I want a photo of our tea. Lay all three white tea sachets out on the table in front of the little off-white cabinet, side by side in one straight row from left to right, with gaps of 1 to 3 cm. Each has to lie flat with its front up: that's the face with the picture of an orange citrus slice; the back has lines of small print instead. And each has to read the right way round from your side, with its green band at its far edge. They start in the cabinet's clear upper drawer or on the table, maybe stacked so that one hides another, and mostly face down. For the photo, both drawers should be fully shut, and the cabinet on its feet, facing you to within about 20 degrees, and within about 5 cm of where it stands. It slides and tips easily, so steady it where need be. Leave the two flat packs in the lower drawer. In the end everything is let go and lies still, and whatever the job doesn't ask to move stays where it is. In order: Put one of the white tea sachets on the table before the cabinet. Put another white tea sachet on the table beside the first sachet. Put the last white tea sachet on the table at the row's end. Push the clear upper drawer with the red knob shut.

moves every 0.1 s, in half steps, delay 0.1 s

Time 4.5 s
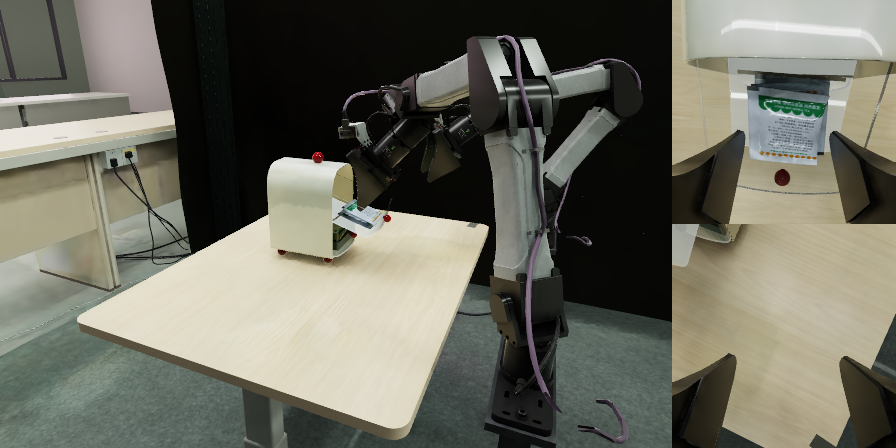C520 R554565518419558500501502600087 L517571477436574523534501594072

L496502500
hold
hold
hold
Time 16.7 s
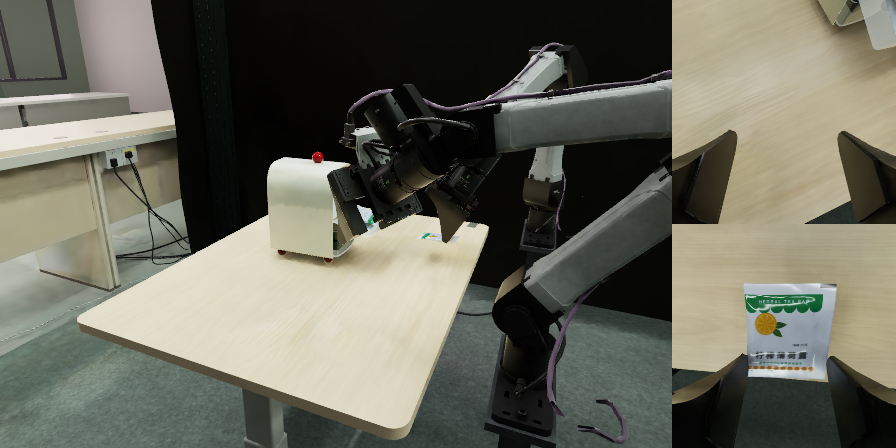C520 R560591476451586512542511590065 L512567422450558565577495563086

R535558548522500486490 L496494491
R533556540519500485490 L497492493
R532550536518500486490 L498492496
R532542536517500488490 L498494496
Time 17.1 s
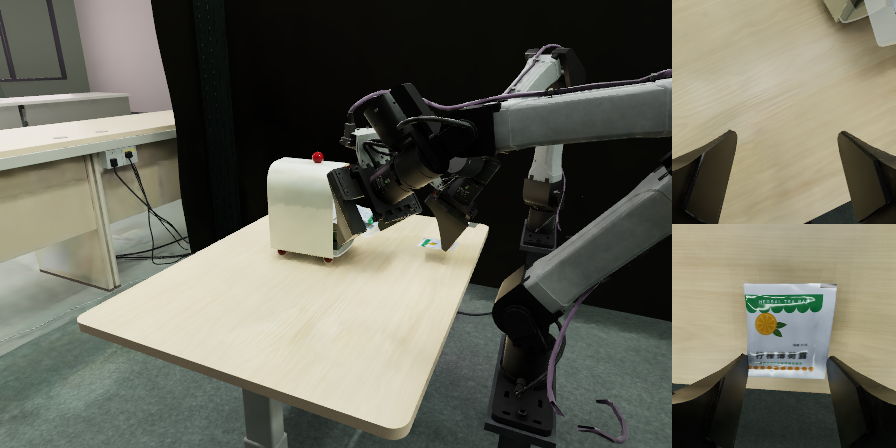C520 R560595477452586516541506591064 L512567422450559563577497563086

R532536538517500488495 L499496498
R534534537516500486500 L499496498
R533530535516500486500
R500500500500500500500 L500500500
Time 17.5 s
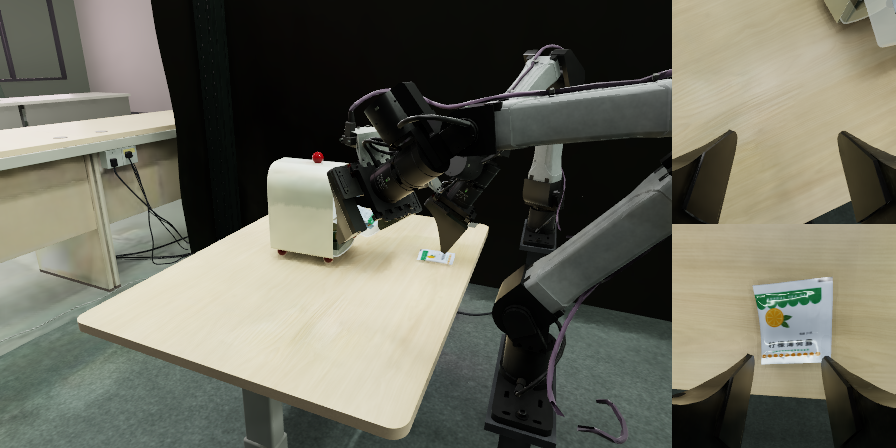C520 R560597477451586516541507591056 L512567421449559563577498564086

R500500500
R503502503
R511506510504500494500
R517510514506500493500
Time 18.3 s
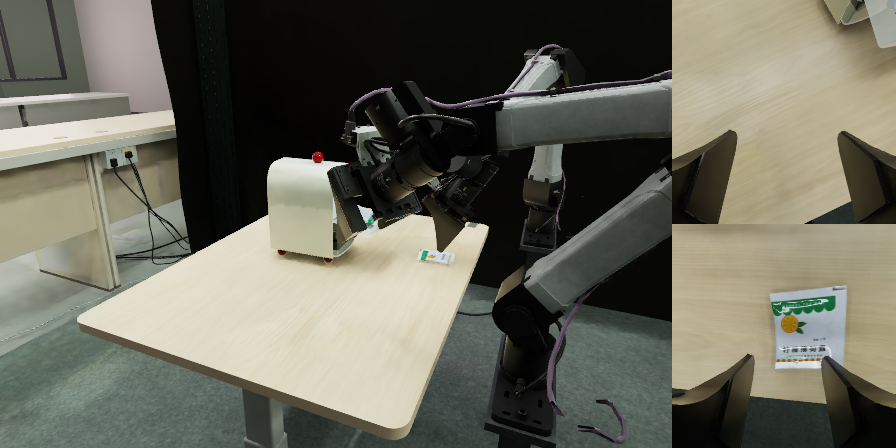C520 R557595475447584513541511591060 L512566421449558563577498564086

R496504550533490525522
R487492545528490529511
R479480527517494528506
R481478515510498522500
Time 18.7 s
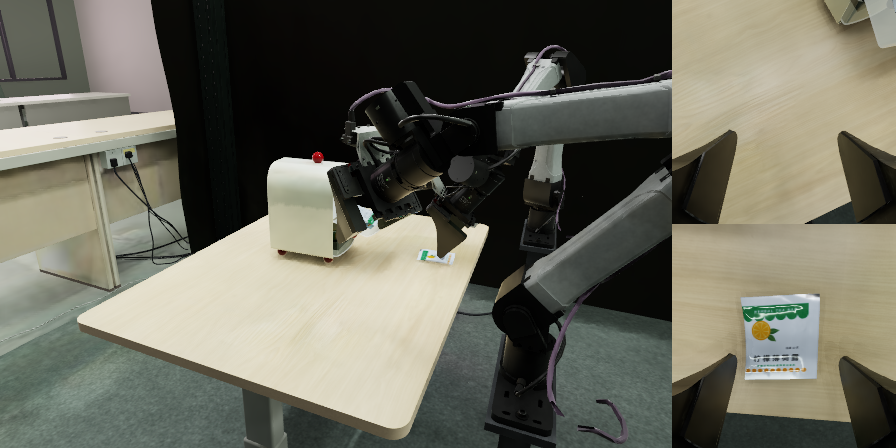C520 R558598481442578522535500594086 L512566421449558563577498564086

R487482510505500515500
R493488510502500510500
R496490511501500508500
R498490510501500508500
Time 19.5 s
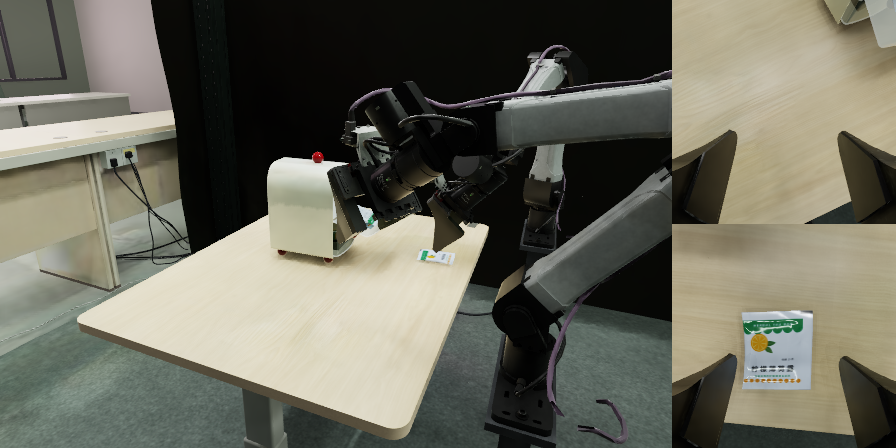C520 R556596483435572523534500594086 L512566421449558563577498564086

hold
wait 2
R493500494496500502495
R485500487493498503495
R488510488493498503495
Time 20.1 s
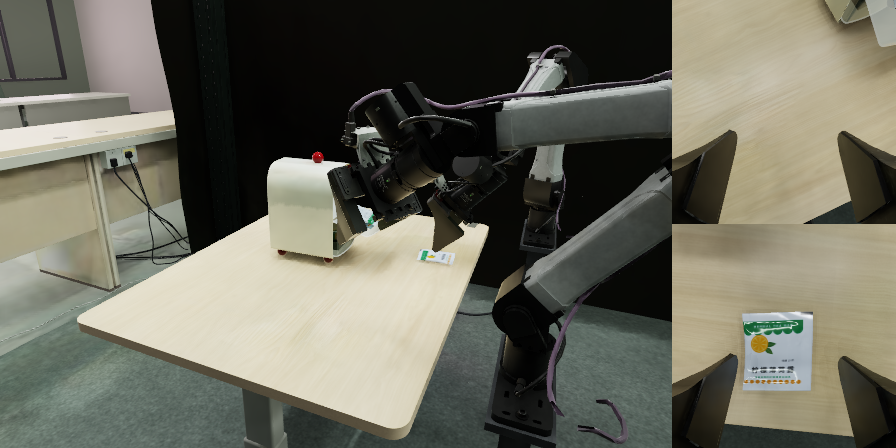C520 R556595482434572523534501594083 L512567421449559563577498564086

R491520491
R498530495
R498534495
R498536495
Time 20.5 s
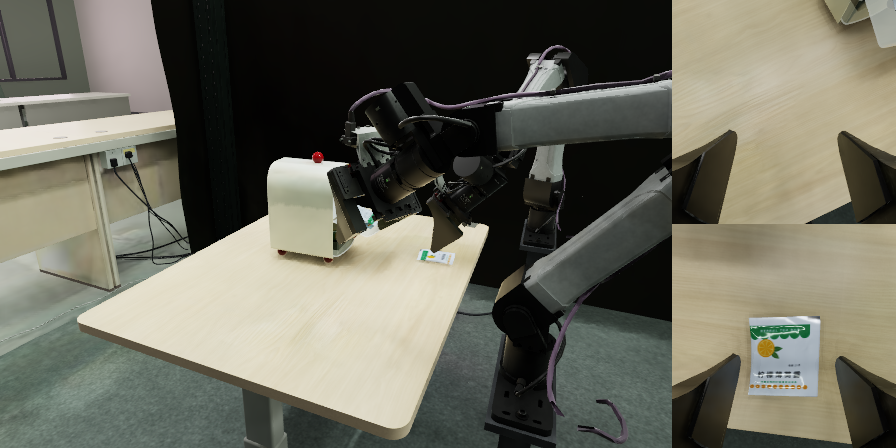C520 R554596482432570521533504594080 L512567421449558563577498564086

R498536495
R498538496
R499538498
R501536497501500493500
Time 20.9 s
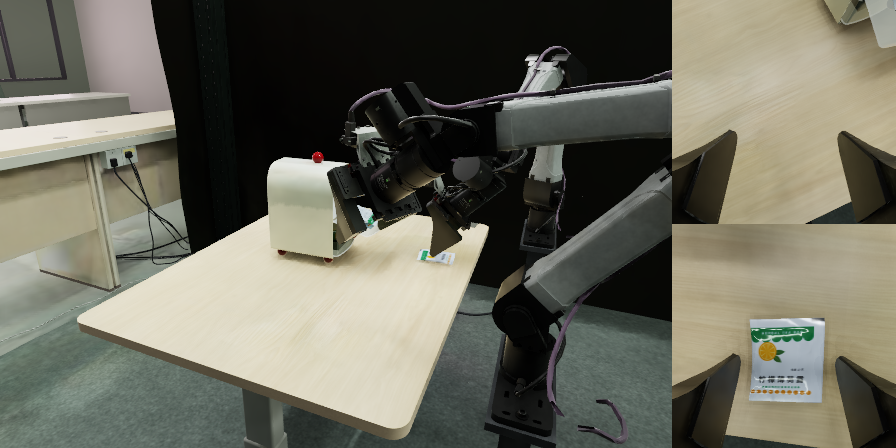C520 R554599481431570520533505594080 L512567421449558563577498564086

R502532499501498493500
R501528497499500494500
R502526499
R504524498501500493500
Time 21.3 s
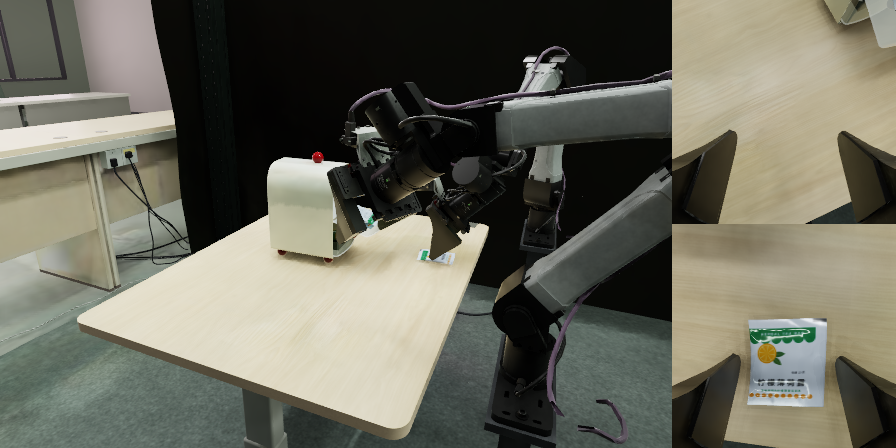C520 R554600481431570520533505594080 L512567421449558563577498564086

R504526500501500493500
R504526500501500493500
R503524501501500493500
R504520500501500493500
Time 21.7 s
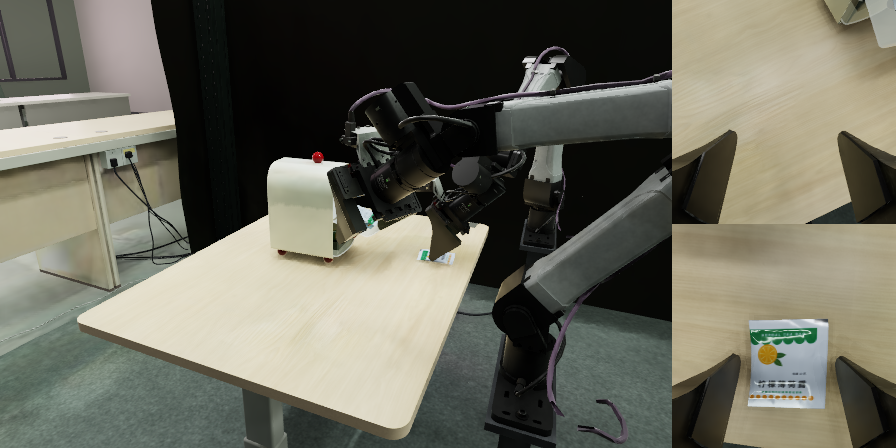C520 R554601481432570521533505594080 L512567421449558563577498564086

R504512498
R503508497
R503506497
R503506497
R503506497
R503506497
R503506497
R503506497
R503506497
R503506497
R503506497
R503506497498498496495
R503506497498498496495
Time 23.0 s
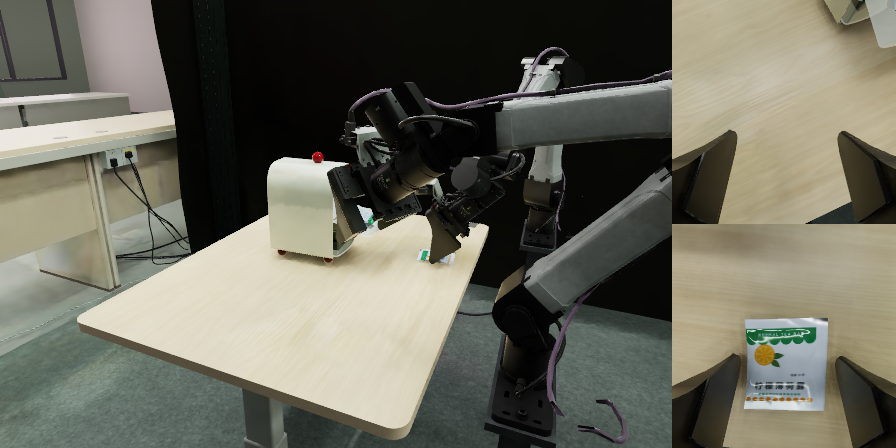C520 R554602481432571521533503594079 L512567421449558563577498564086

R503506497497500497495
R502504495497500499495
R502504495497500499495
R502504495497500497495
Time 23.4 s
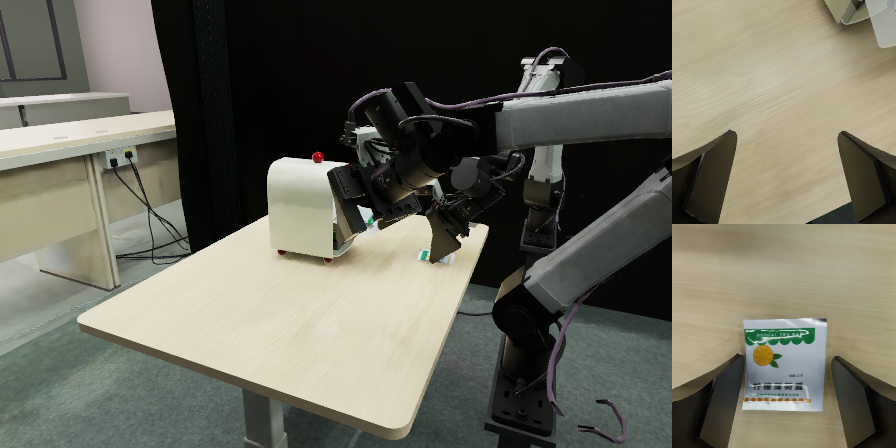C520 R554602482432570522533502595072 L512567421449558563577498564086

R502504495497500497495
R502504495497500497495
R502504495497500497495
R504504494497500497495
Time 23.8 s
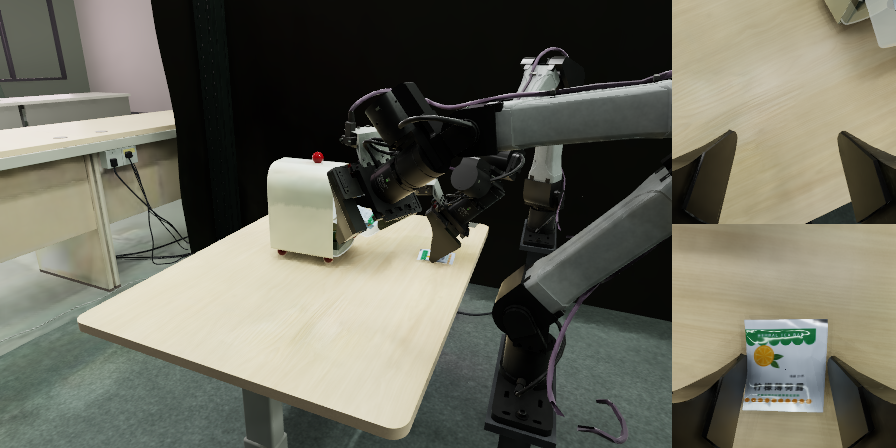C520 R554602482432570522533502594066 L512567421449558563577498564086

R504504494497500497495
R504504494495500498495
R502504495495500498495
R504504494497500497508
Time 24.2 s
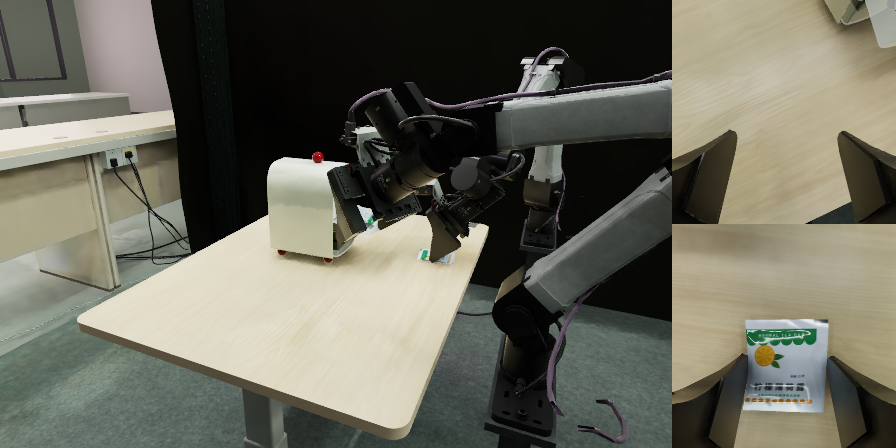C520 R554602482432570522533502594065 L512567421449558563577498564086

R504504494
R504504494
R504504494
R504504494
R502504495
R502504495
R504504494
R504504494
R504504494
R504504494
R502504495
R502504495
R504496494495500498504 L508492542495492498500
R504486494 L514482586490486493500
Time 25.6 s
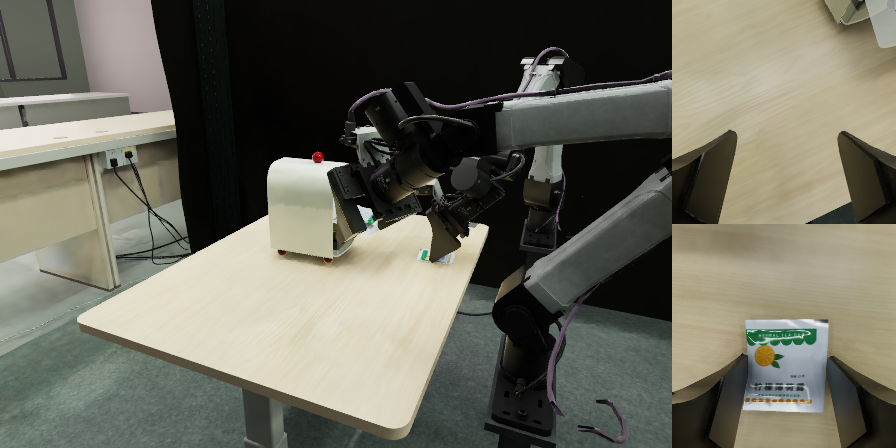C520 R554602482432570522533502594065 L512567422449559563576498564086

R507482497500506496500 L519470632488476492500
R511478500506512495500 L504454643488460492500
R512480503508516494500 L501458640485448491500
R516488511514518496500 L502462633483442492500
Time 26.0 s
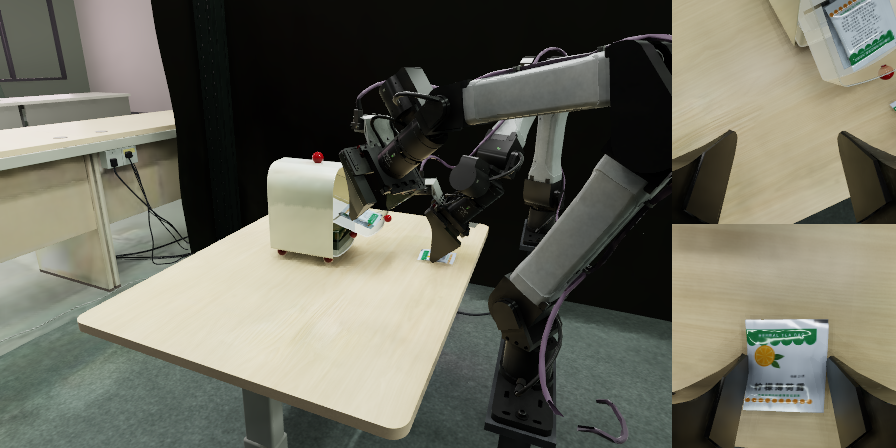C520 R554602481435572523535503593065 L518563446452565558576499565086

R514494516513514499500 L505466620482444493500
R512498517513510501500 L509476610478446490500
R511500519511506500500 L509500575476454491500
R513502518513504499500 L509520549476462491500
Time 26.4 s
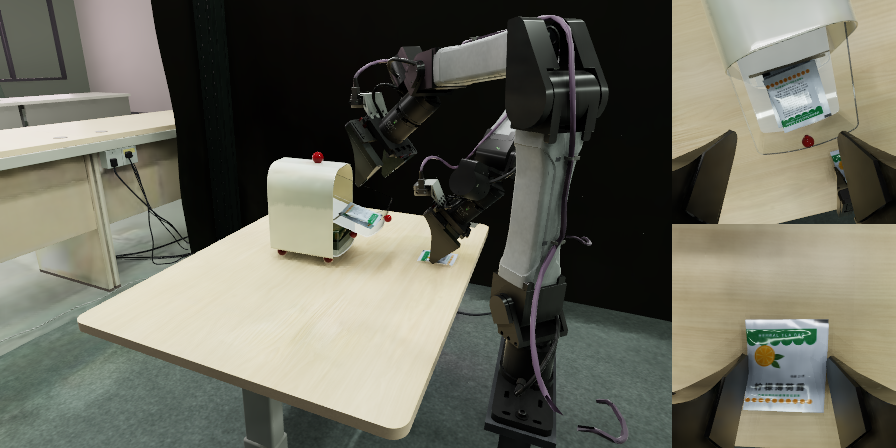C520 R554602480436572526540502592065 L520556474444569546562498578086

R513500518513504499515 L508540503475472494500
R513500518512504497515 L504542485479480496500
R513496518512502497511 L502532475482488499500
R513494520512502497500 L502522479485492500500
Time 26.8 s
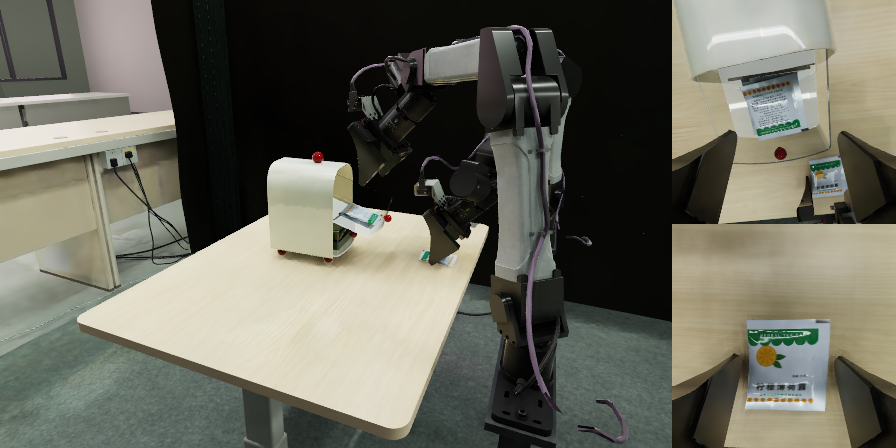C520 R554603480436572527541502591078 L521558480442573536552500585086

R513480520512502497500 L503520481485496500500
R513464520512502497500 L503522481485496500500
R513464520512502497500 L503522483485498500500
R507464516509502500500 L503522483485498500500
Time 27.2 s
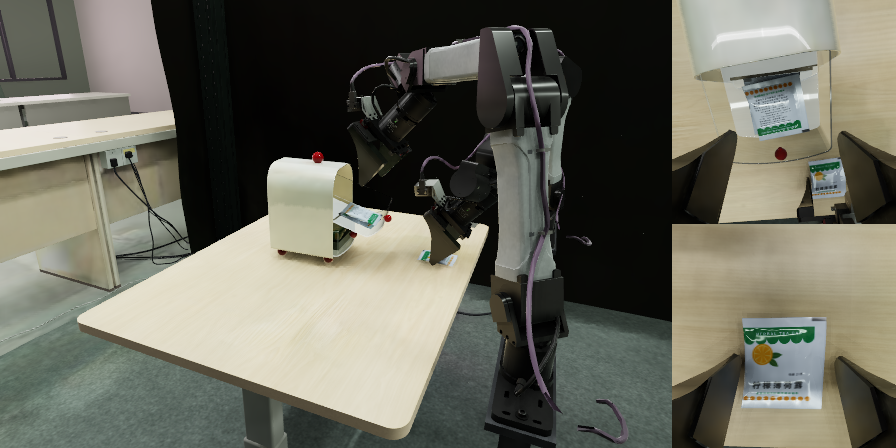C520 R555603481437573528541500591079 L520558480441573535551500586086

R504466514508502503500 L504520485487498499500
R503466512506502504500 L503516488488498499500
R502466510506502504500 L501506493
R500466511506500504500
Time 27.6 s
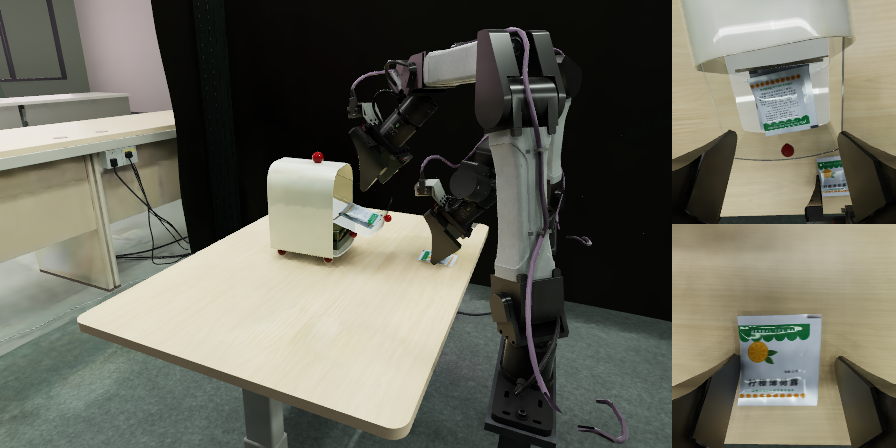C520 R556602481439573529542498591079 L521562478441575529550506586086

R500468509506500504500 L499492503
R496470506503500507500 L498490505
R493478503503500507500 L500492504
R495488502502500505500 L499496503
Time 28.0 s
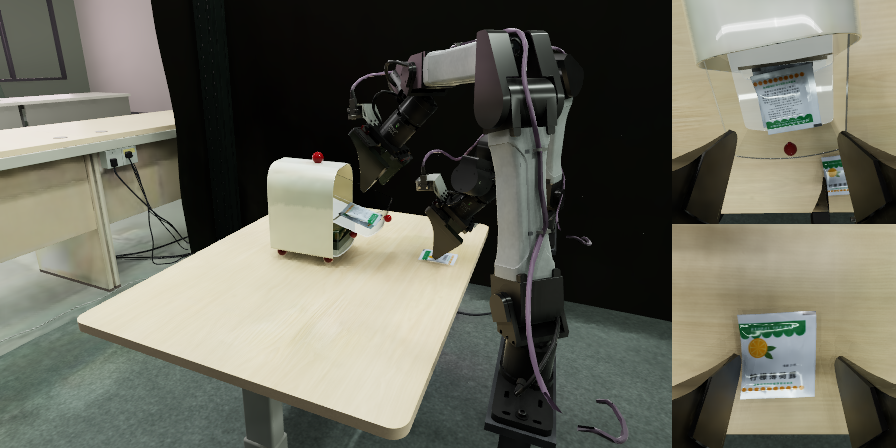C520 R557599482439573530542497591079 L521562477441576528550506586086

R495496502 L499496503
R496498500 L499496503
R495500498
R497500497
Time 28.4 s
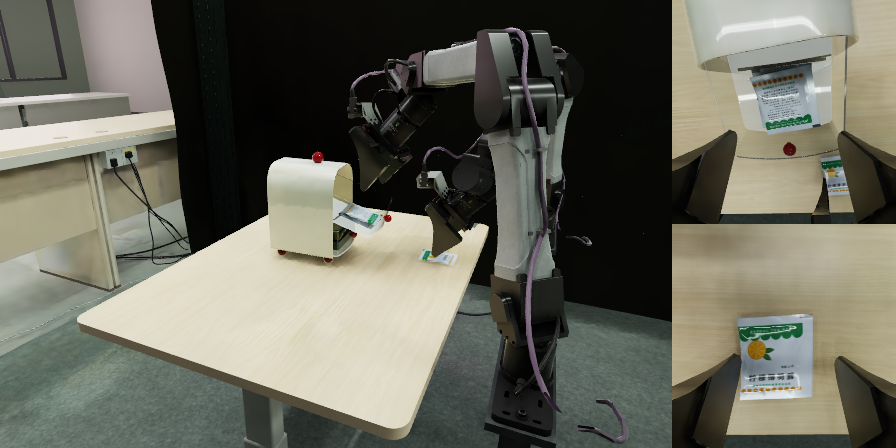C520 R556598483438572531542497591079 L521561477441575529550506586086

hold
R497500497
hold
R504480520501484508500 L495512504503500501485
R512460543501470517500 L491524509503498501485
R518444564500456524506 L486542508503498501491
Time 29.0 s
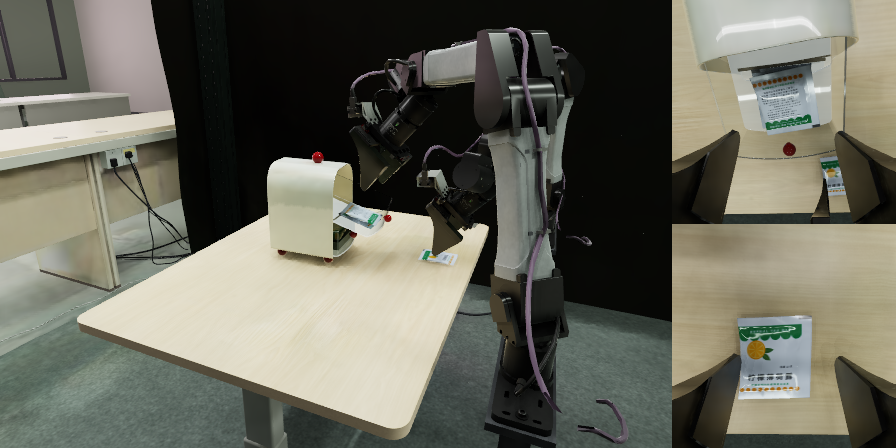C520 R557597484435570529538496592079 L521561478441575529550506586077

R516438570501450528506 L482558508
R505454550501454522505 L480564509
R503474527502456514500 L478558514
R499496503502466505500 L476548515
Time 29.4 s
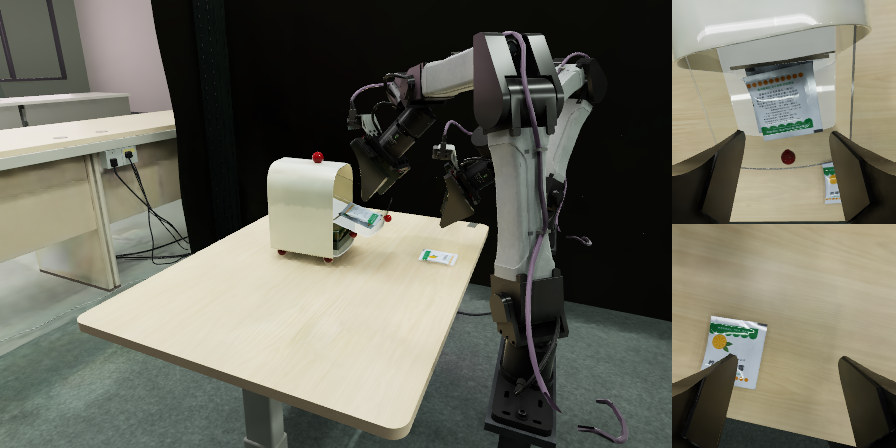C520 R560585496421559517521501598085 L521568478441576528550507586072

R499512494500476500500 L477542512
R499518487497484499500 L482530508
R498518490495490498500 L485522507
R499518492493494499500 L486518504
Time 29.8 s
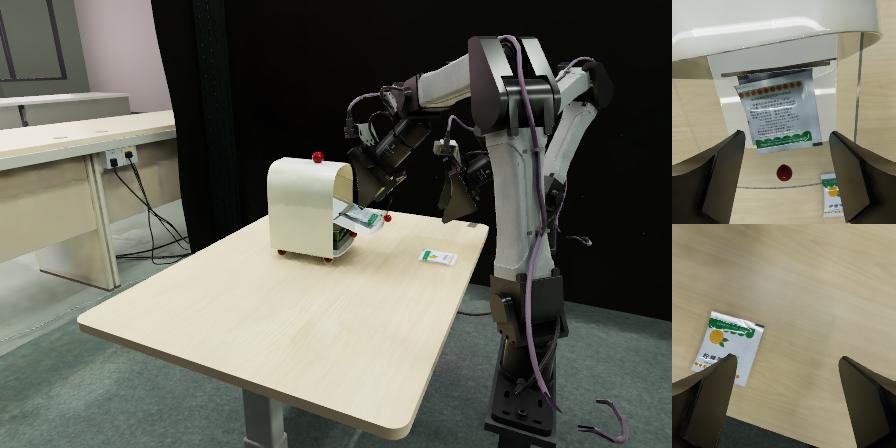C520 R560583496419558511511497599086 L519572479440575529549505587072

R499516492493496499500 L487518501
R499512492494496501500 L488518499
R497506493 L491516500
R497504497 L496510502
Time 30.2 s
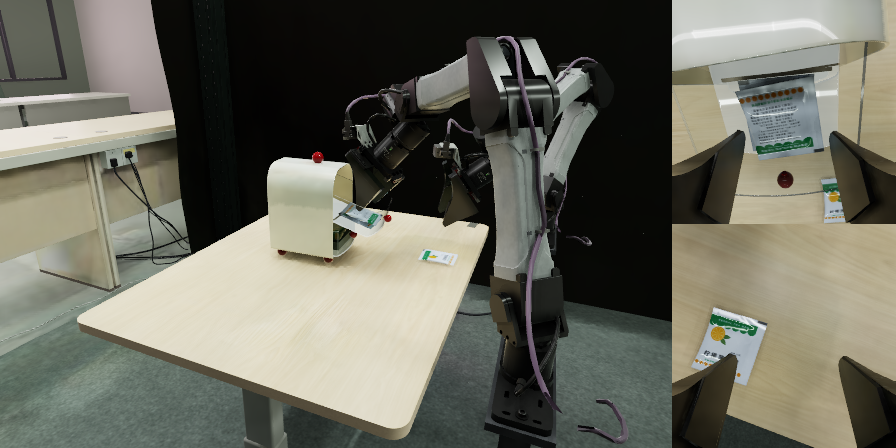C520 R560585496419558508509499600086 L518573479440575529549505587072

R497502499 L500506504
L503502501
hold
hold
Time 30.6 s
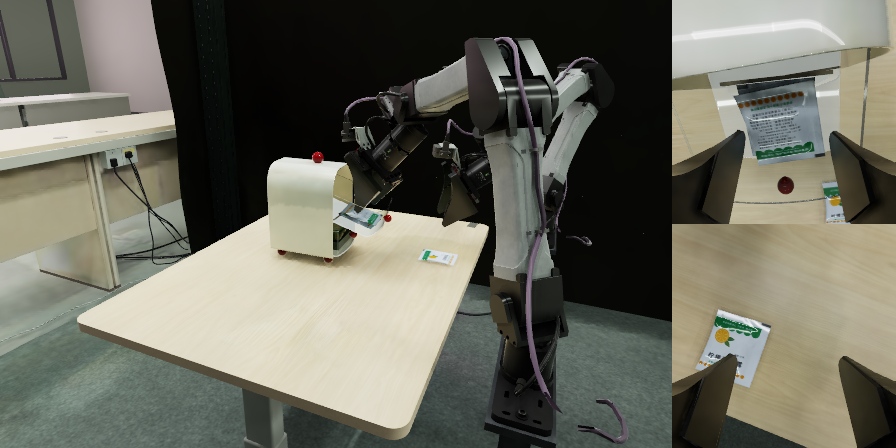C520 R560585495419558506508501600086 L517574480440574529549505587072

hold
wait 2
L497504499
L493510499
L493510499
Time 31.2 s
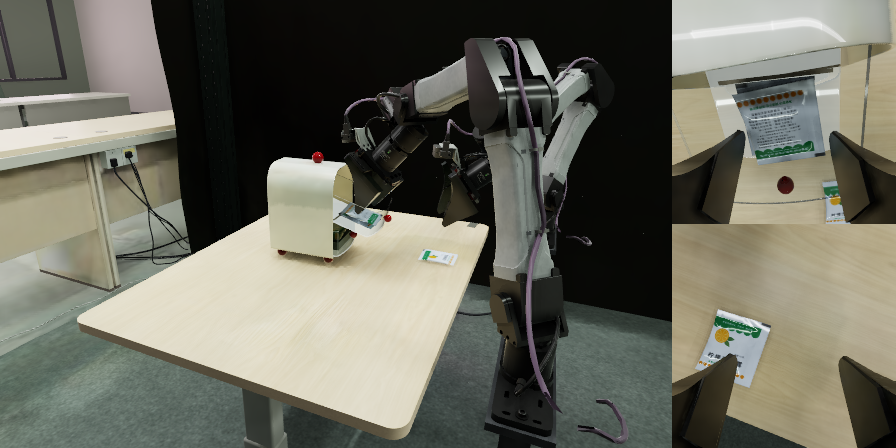C520 R560585495419558506508501600086 L517575479441575529549505587072

L494512501
L495512504
L496514506
L496512506
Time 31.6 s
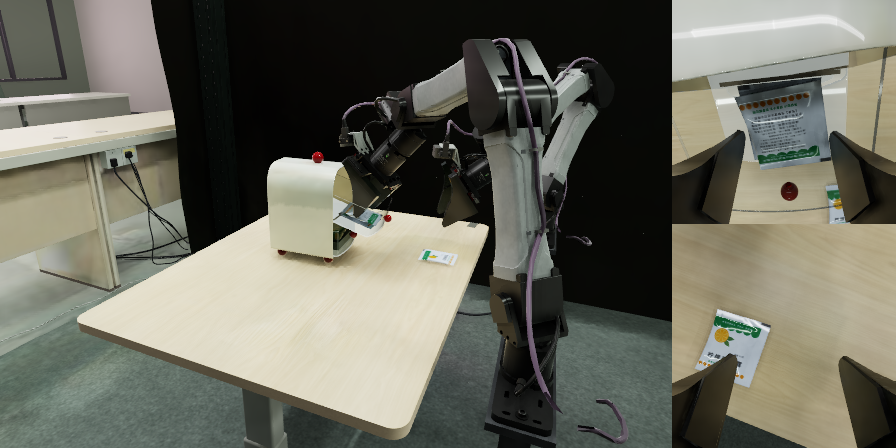C520 R560585495419558506508501600086 L517576479441575529549505587072

L496510506
L497506503
L497504503
L499504503
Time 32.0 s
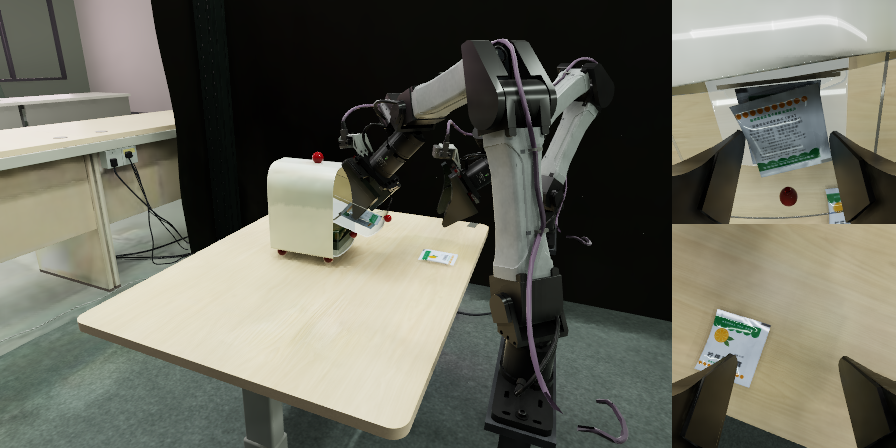C520 R560585495419558506508501600086 L516577479441575530549505587072

L499504503
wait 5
L500498500502492499500
L501496497505484498500
L499496498507478497500
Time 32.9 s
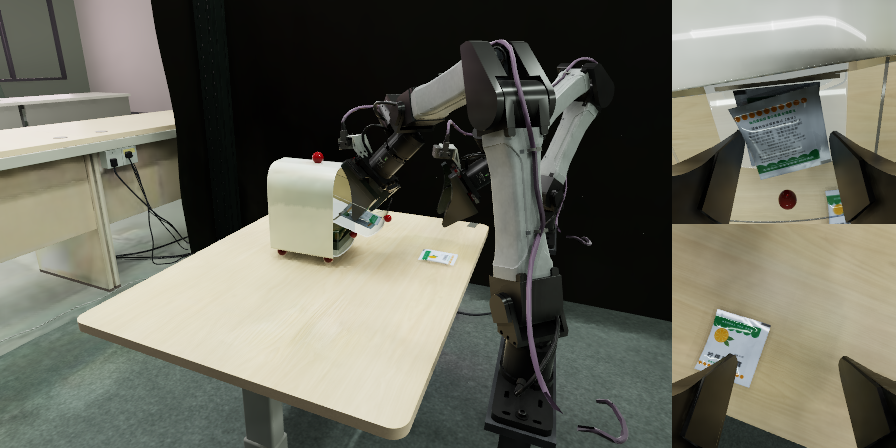C520 R560585495419558506508501600086 L516578480441575529549505587072

L499496498507472497500
L498494496504478498500
L499490494502484499500
L500486491501490502500
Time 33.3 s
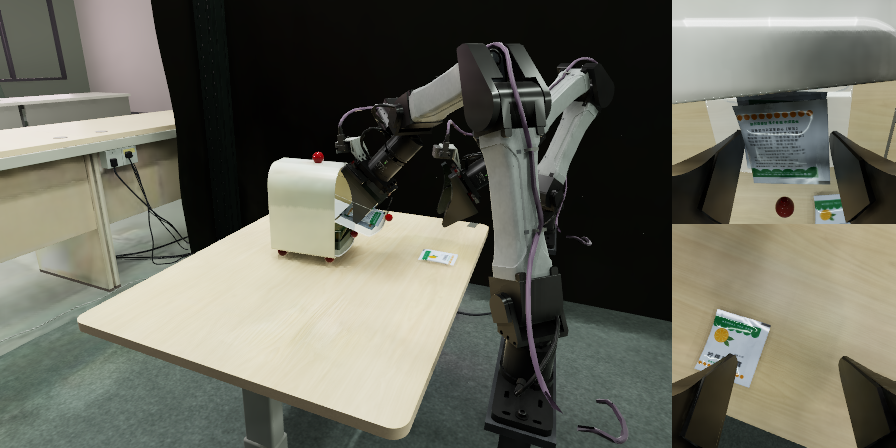C520 R560585495419558506508501600086 L516580481440575527541500591072

L501484493499492503500
L501484493499492503500
L501484493499494503500
L499486494499494503500
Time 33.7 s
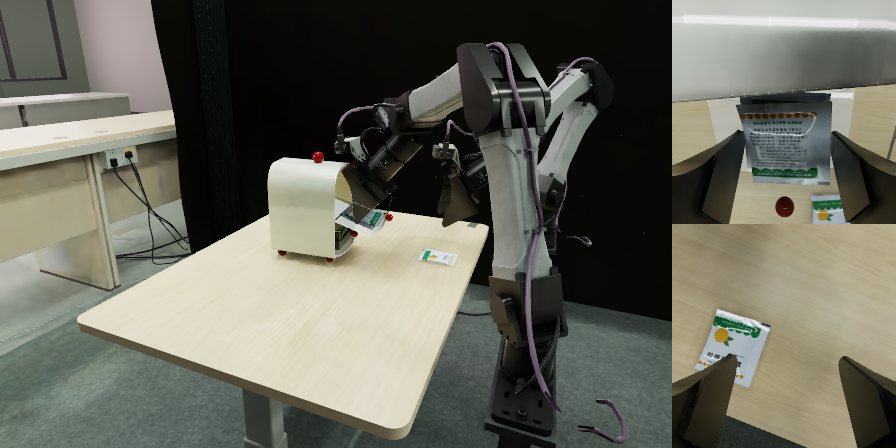C520 R560585495419558506509501600086 L516579480439575526539500592072

L499490494
L500492496
L501496497
L502496499
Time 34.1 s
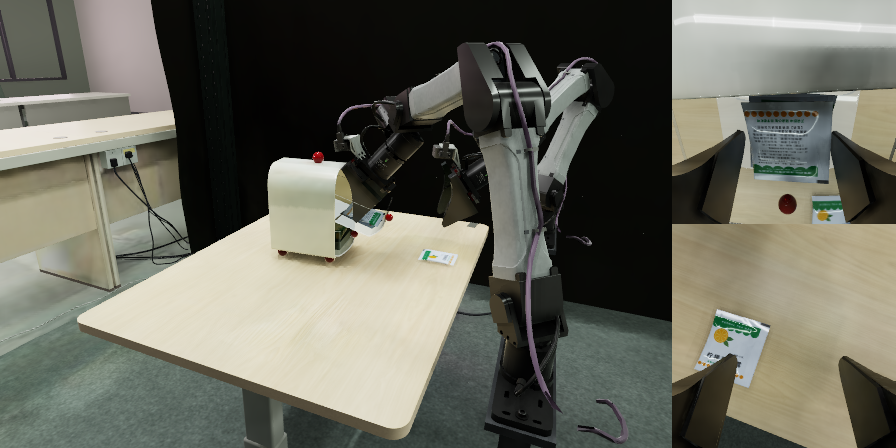C520 R560585495419558507509501600086 L515578479438575524536501593072

L503496501
L503496501
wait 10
L500494500
L501492502
L501492502500500500495
L500492500500500500495
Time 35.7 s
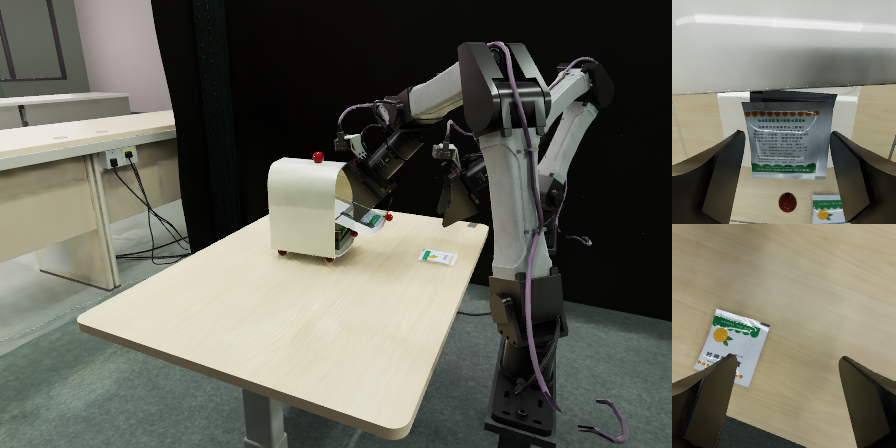C520 R560585495419558507509501600086 L515578479438575524536501593071

L501496497500500500495
L500502496498500501495
L500502496498500501495
L500502496500500500495
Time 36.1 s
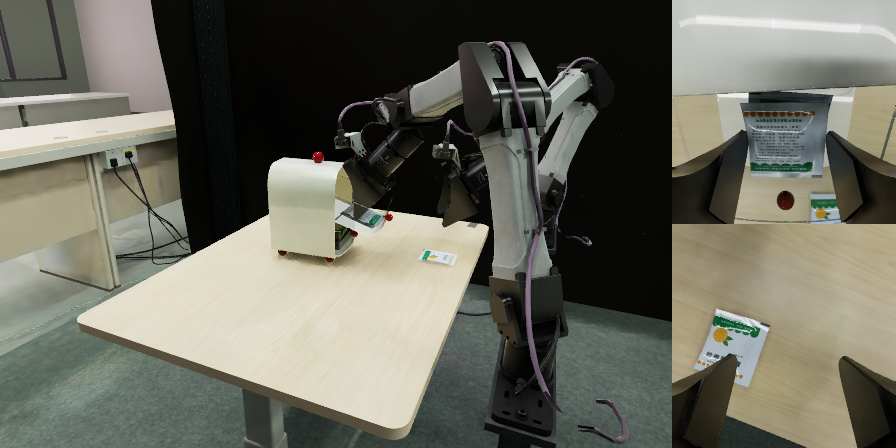C520 R560585495419558507509501600086 L515577480438575524537501593065

L501502497500500500495
L501502497500500500495
L501502497500500500508
L501502497
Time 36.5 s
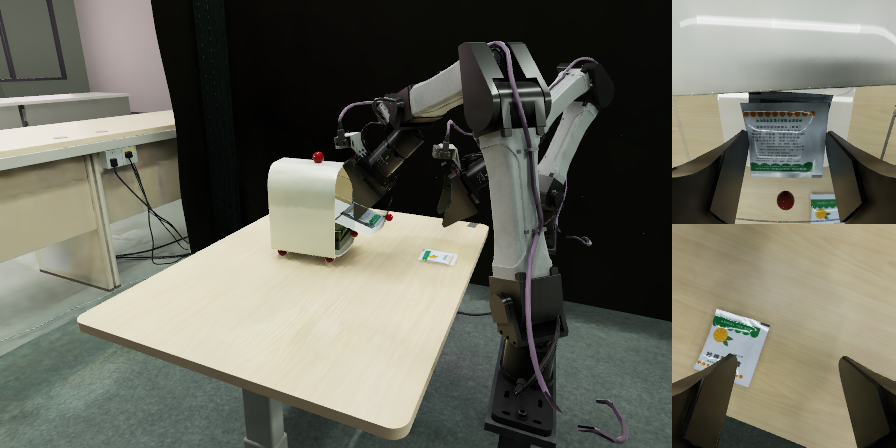C520 R560585495419558507509501600086 L515577480438574524537501593065

L501502497
L501502497
L501502497
hold
hold
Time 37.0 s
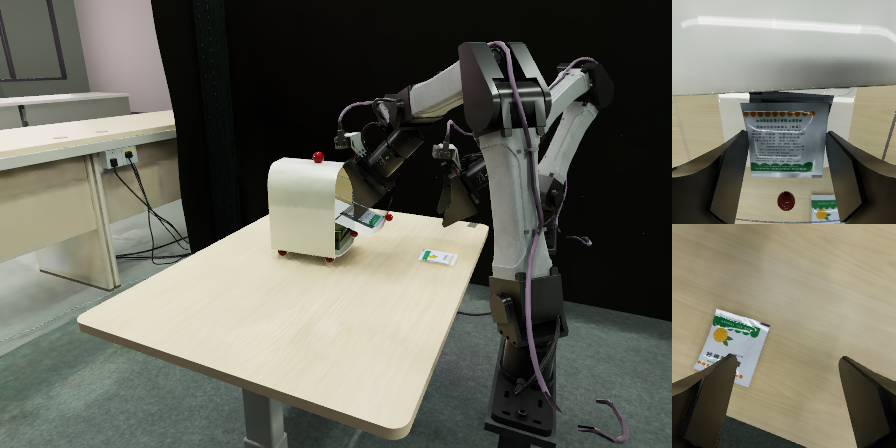C520 R560585495419558507509501600086 L515577480437574524536501593065

hold
R489484490470502502500 L500490500
R478468479442506506500 L498480501
R466450467412504509500 L498462501
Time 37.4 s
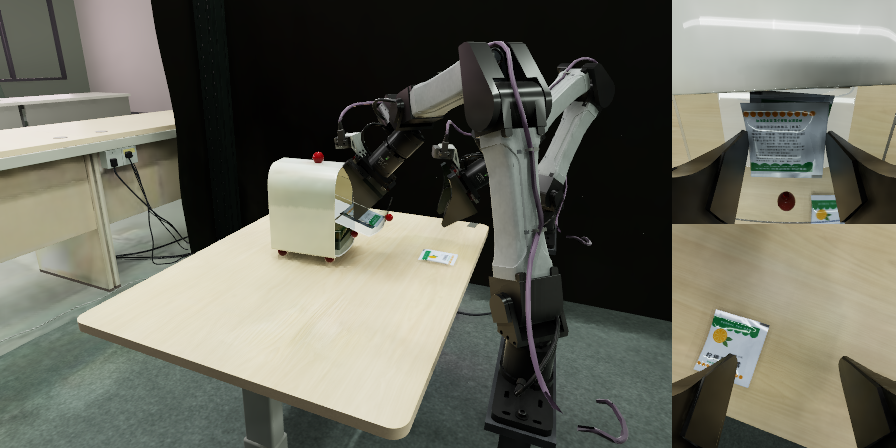C520 R560586496419559506511504599086 L515577480437574524536501593065

R458430444391500516500 L500440504
R450416428380494521500 L505420502
R449406415375486523500 L512412501
R447394412372478522500 L525410493499506498500
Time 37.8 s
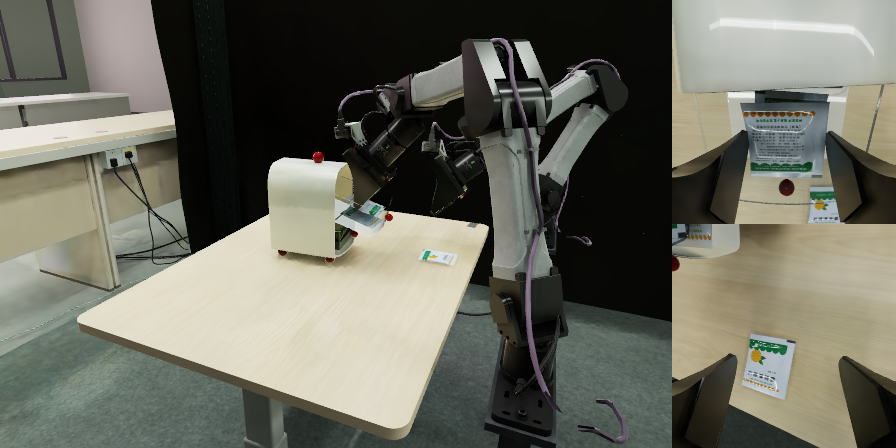C520 R554581496418556489520546586086 L515570480438574524537501593065

R444386409372472522500 L536410486498508496500
R444376409374462521500 L543428474501530493500
R447362410375454523500 L547442468502550490500
R454354407390450523500 L548464465508576492500
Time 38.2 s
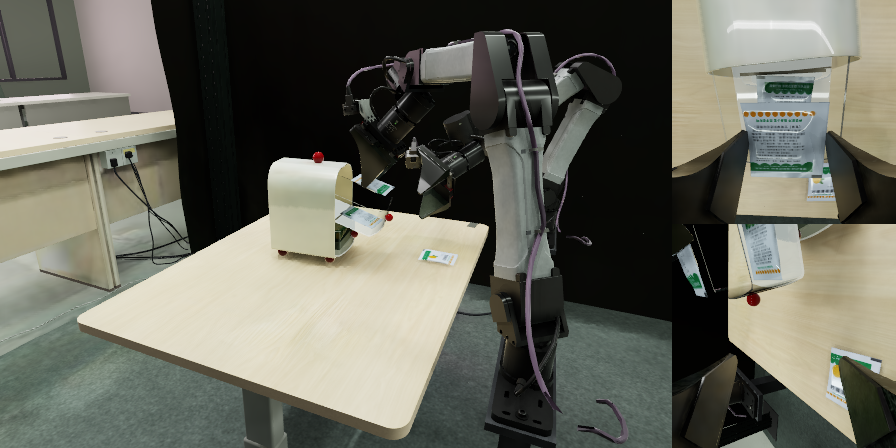C520 R544574487417539459518587546086 L521559477440575528543501590065

R461348403404448525500 L544480480514596496500
R473352411432456530500 L538490496523606507500
R484368424453468532500 L531484515532612518500
R503396442474476529500 L532474527542612531500
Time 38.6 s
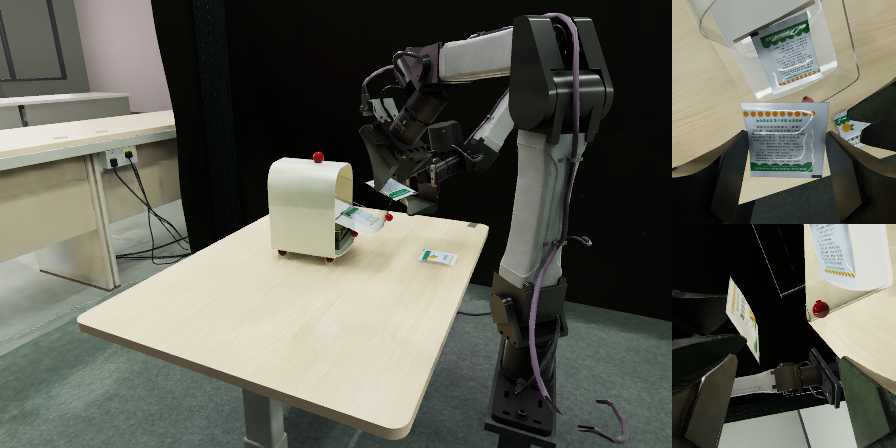C520 R537565477424516438514599508086 L529559465459577548576499565065

R507424462484482523500 L533460534549612542500
R504442479489486520500 L530454533554608553500
R503448483492488517500 L528446533558604562500
R503450483493488518500 L526444530561600569500
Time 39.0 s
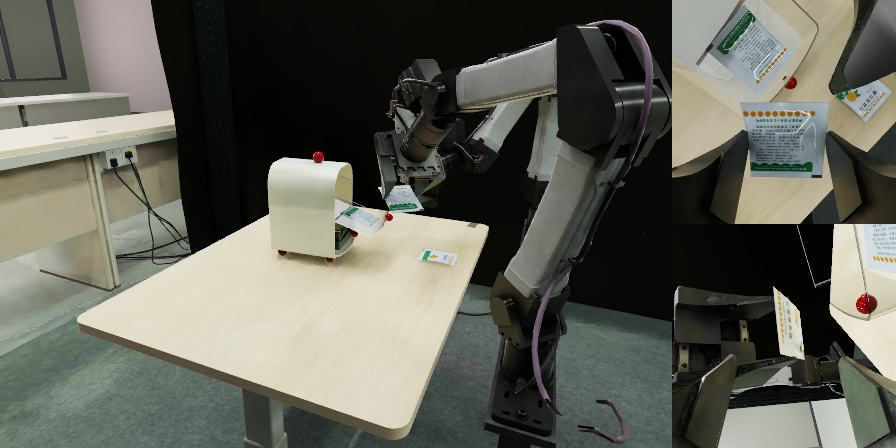C520 R537559473426509434510599502086 L534563460480565573597505522065

R503454483494488516500 L528440529564596574500
R502458486496488515500 L528436525567590582500
R504474489496492511500 L531432521569586585500
R504490494498496505500 L531430517571582591500
